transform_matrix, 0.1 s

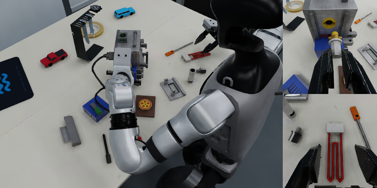R 239 -297 49, 35 65 -67, 89 -46 1, 54. L 304 67 151, 49 -71 -50, -81 -58 3, 14. Camera -78 437 711, 40 -46 -79, -75 -66 0
right matrix: 0.299 0.889 0.347 0.239 0.602 -0.458 0.654 -0.297 0.740 0.013 -0.672 0.049; gripper: 0.054
left matrix: 0.313 -0.811 0.495 0.304 -0.390 -0.585 -0.711 0.067 0.866 0.030 -0.499 0.151; gripper: 0.014

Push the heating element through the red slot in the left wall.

right matrix: 0.300 0.888 0.347 0.239 0.602 -0.459 0.653 -0.297 0.740 0.013 -0.672 0.048; gripper: 0.055
left matrix: 0.297 -0.805 0.513 0.314 -0.396 -0.593 -0.701 0.064 0.869 0.005 -0.495 0.155; gripper: 0.000
